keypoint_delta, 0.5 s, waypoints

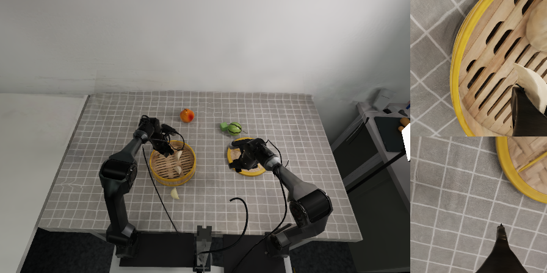R 185 889 440, -2 99 12, 97 -1 24, 42. L -166 940 538, 14 99 -3, 79 -13 -60, 17. Camera 1023, 2 83 56, 100 -3 0

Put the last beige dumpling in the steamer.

R500500500496500499505500501 L487534470498499497514499500
